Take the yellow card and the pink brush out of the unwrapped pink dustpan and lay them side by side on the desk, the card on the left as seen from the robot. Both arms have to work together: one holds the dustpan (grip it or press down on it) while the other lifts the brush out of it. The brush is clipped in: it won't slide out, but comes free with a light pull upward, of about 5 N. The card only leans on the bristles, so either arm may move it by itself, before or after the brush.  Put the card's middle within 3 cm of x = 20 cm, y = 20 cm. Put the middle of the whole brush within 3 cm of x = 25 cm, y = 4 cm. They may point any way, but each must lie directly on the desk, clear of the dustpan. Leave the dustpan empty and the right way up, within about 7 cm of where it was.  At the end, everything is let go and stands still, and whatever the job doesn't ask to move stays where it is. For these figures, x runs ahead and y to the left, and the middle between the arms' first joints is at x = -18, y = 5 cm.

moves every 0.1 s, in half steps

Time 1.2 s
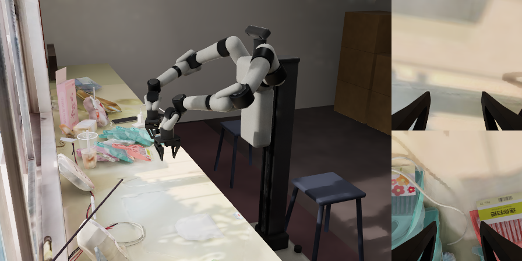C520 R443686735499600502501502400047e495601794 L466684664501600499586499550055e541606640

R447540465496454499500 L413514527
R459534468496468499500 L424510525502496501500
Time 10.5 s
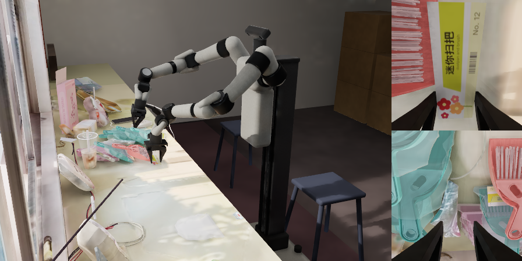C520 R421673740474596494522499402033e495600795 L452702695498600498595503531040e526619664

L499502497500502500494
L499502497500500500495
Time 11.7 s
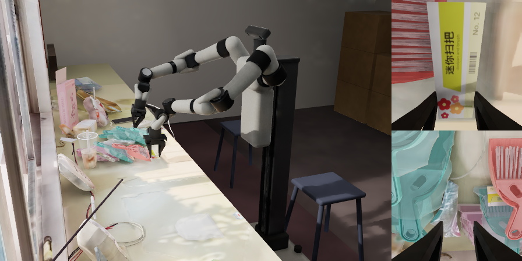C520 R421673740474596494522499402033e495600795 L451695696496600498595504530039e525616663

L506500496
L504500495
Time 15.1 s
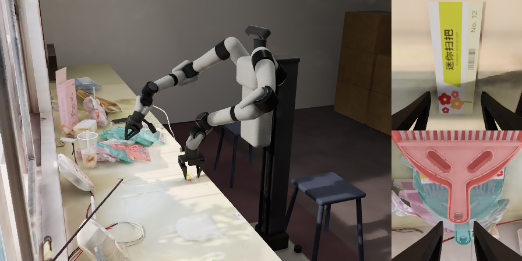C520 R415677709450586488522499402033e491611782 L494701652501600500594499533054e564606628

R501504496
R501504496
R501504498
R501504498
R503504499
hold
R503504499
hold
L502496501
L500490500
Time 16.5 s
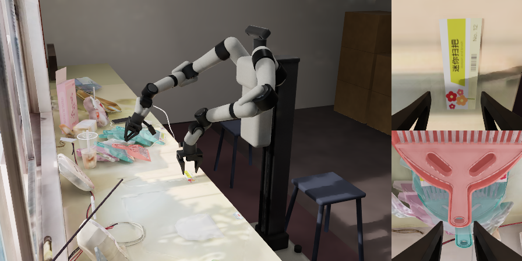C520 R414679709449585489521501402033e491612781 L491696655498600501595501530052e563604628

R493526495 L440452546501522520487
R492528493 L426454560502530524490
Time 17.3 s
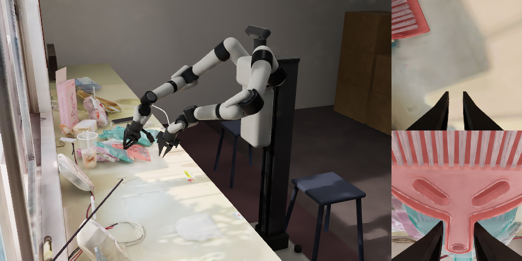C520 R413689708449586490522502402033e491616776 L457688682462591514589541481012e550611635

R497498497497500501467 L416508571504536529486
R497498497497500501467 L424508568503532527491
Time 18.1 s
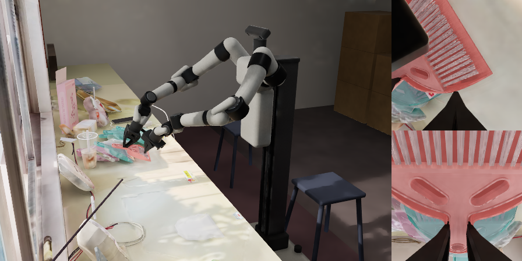C520 R412689708449585490522501402017e491616776 L439691697450582526573557462000e539620646

hold
hold
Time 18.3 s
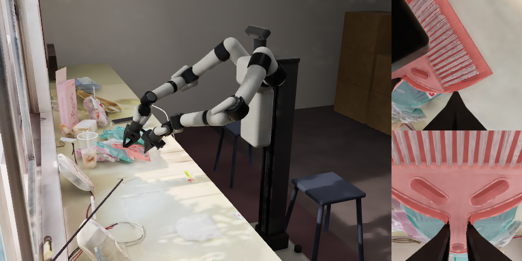C520 R412688708449585490522501402017e491616776 L439691697450582527573557462000e539620646

hold
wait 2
L498504499
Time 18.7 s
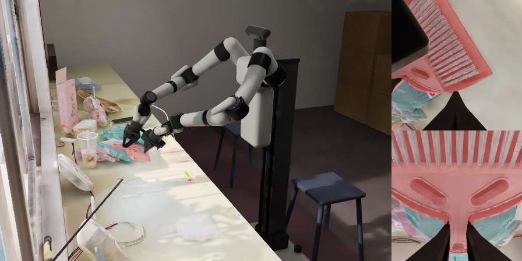C520 R412688708449585489522501402017e491616776 L439690697450582527573557462000e539620646

L498508499
L497516501
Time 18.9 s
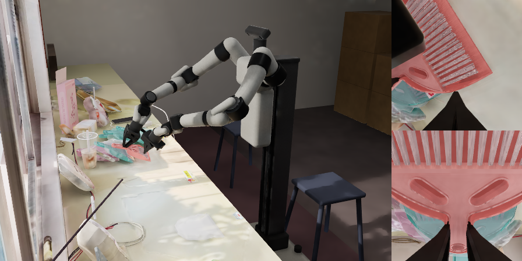C520 R412688708449585489522501402017e491616776 L438692697449582526573557462000e539620646

L497520503
L496524505
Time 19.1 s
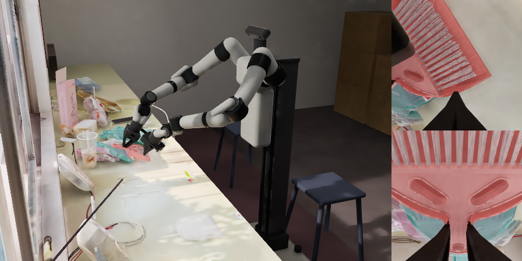C520 R412688708449585489522501402017e491616776 L438694697449582526573557462000e538621647

L499526504
L500522504
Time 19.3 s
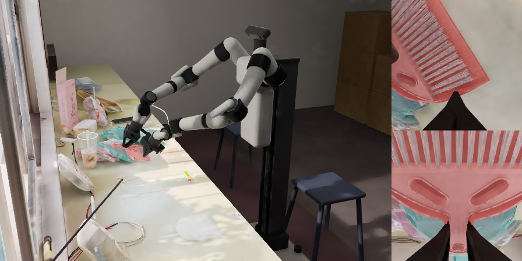C520 R412688708449585489522501402017e491616776 L438696697449582526573557462000e538622648

L500520504
L501516503
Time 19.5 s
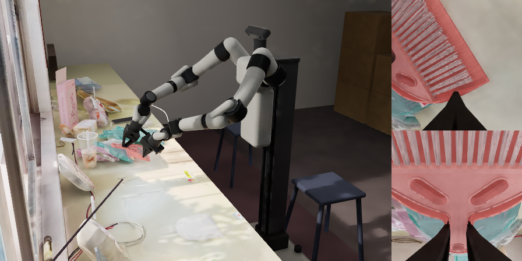C520 R411688709449585490521501402017e491616776 L437696697449581527572558462000e537623648

L504514500
R503496499 L507514498
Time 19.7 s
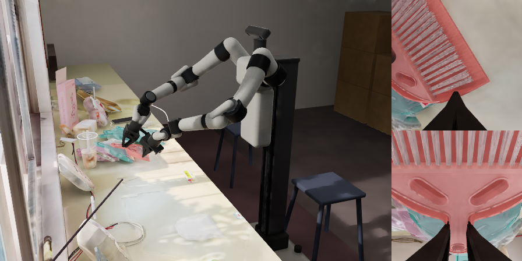C520 R411688709449585490520501402017e491616776 L436696697448581527572558462000e537623649

R504492500 L507512498
R504486501 L507512498
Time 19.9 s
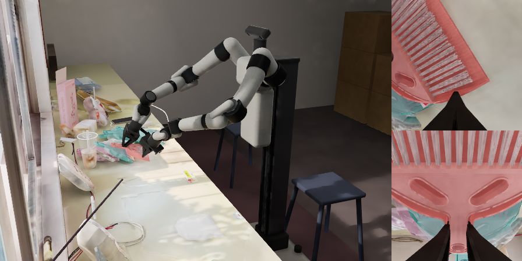C520 R411688709448585490521500402017e491616776 L436696697448581527572559462000e537623649

R507484498 L508512496
R508482496 L508514496
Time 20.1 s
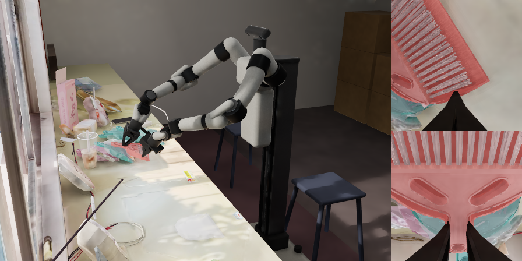C520 R412686709449585490520500402017e491615777 L436696697448581527572559462000e537623649

R507480498 L508514496
R507480498 L508514496
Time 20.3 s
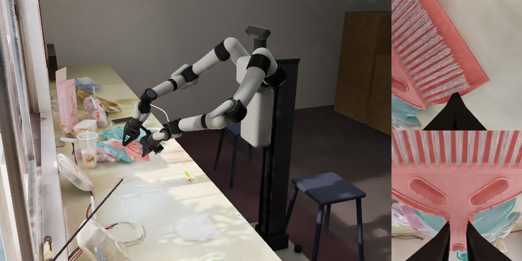C520 R412685708449585489521500402017e491615778 L436696697448581527572559462000e537623649

R504480501 L508514496
R500482506 L507510498
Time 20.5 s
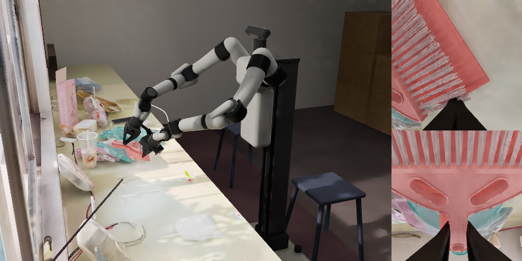C520 R413683707449585488521499402017e491614778 L436696697448581527572559462000e537623649

R498482512 L507510498
R500482511 L508504496
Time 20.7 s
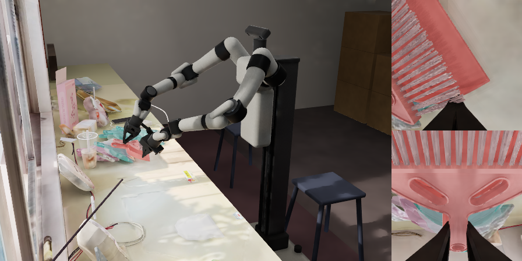C520 R413681708449585488521499402017e491613779 L436696697448581527572559462000e537623649

R501482509 L511498493
R499486508 L514486490
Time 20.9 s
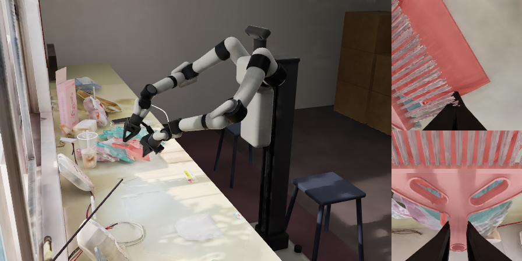C520 R413679708449585488521499402017e491612779 L437696698449581528571559462000e538623648

R499492508 L514476484
R500496506 L508474479
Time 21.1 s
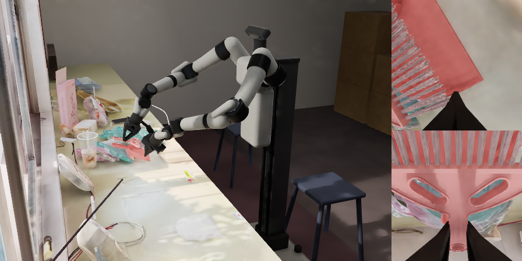C520 R413679708449585488521499402017e491612779 L439694697449581528572558462000e539622646

R500498506 L503474482
R500498506 L503486491
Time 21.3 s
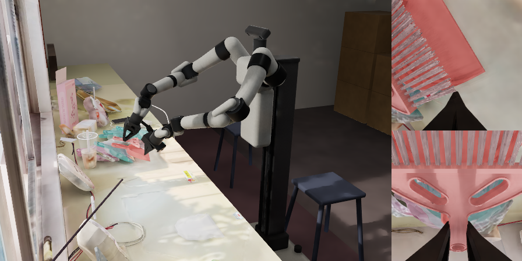C520 R413679708449585488521499402017e491612779 L439692696449581528572558462000e540621645

R500498506 L503494493
R500498504 L500498494
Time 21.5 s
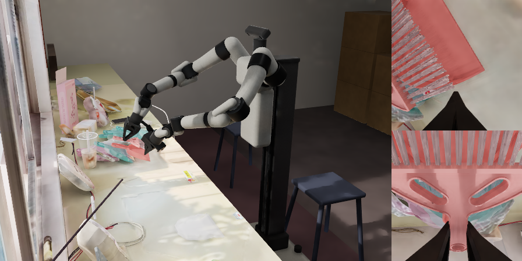C520 R413679709449585489521500402017e491611780 L439692696449581528572558462000e540621645

L500498494
L500496496
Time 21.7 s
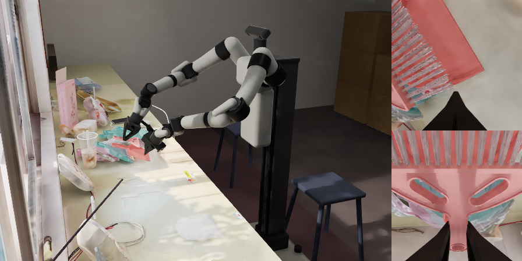C520 R413679709449585489521500402017e491611780 L439692696449581528572558462000e540620645

L501496496
L501496496
L500496496
L500496496
L500496496
L500496496
L500496496
L500496496
L500498496
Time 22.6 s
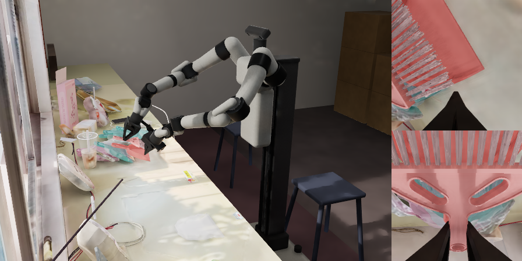C520 R413679709449585489521500402017e491611780 L439692695449581527572558462000e540620645

hold
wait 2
R501498498 L510494491
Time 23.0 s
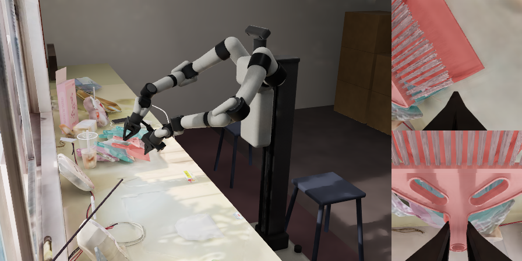C520 R413679709449585489521500402017e491611780 L439692695449581527572558462000e540620645

R503496497 L517488483
R521494489501498498490 L534478461
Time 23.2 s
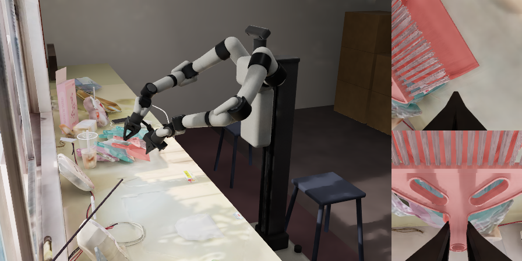C520 R414678709449586489521500402017e491611780 L442690694449582528572558462000e542618642

R539492482502498494490 L546470445
R560492471503494486490 L563464423
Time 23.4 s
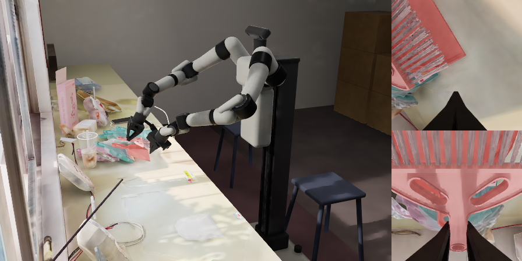C520 R418678707451587490522501403017e491611781 L446688690450582528572557461000e546616639

R570492466504492482490 L570460411
R583496460506490479490 L579464401
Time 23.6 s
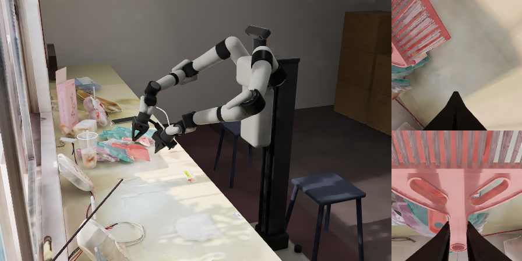C520 R427677703459591490525501403017e491609780 L455683680449582527572557462000e555608632

R591498455507490475490 L585466404
R593510451507490475490 L585476408
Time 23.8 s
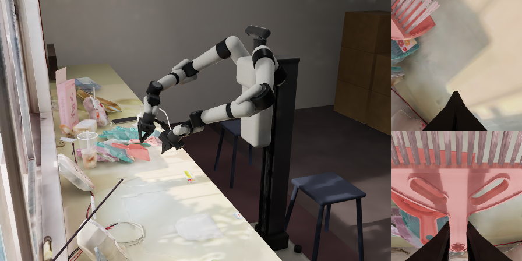C520 R436678700468595492528502404017e491609779 L464681670449582527572557462000e563602628

R593518445505488476490 L580484410
R581538453506490479490 L569494423
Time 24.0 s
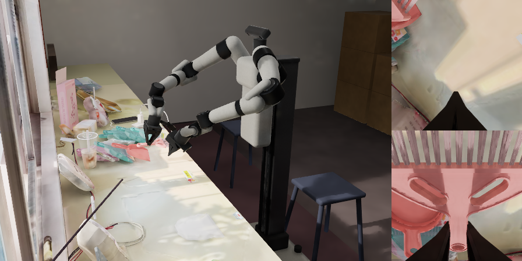C520 R445680695476597493532501405017e490610776 L471680662449582526573557462000e570597626

R570554462504492482490 L560498437
R548566473502496490490 L540496461
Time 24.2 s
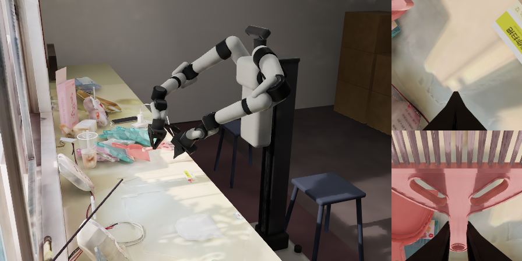C520 R451684691481598493535501406017e490612773 L477680656449582526573557462000e575594625

R537578486502500494490 L526496476
R515572493 L511496493
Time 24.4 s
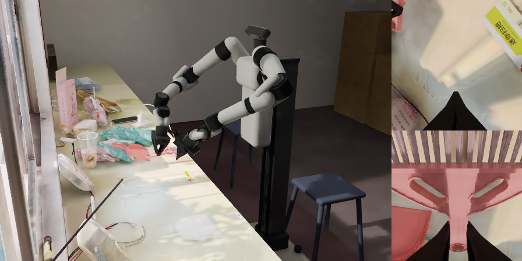C520 R455692691482598495536502407017e491616772 L479680653449582526573557463000e576593625

R505562493 L504496501
R500544494 L500498506
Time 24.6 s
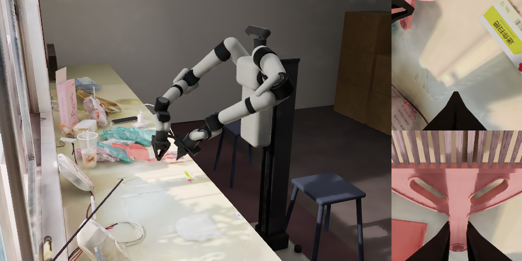C520 R455697690482598495536502407017e492618770 L479680653449582526573557463000e577592625

R502532494 L500498506
R502516494 L500498506
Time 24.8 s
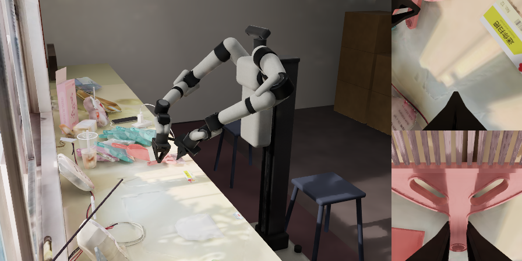C520 R455699690483598495536501407017e492620770 L479680653449582526573557463000e577592625

R500508494 L500496506
R500504496 L500498506
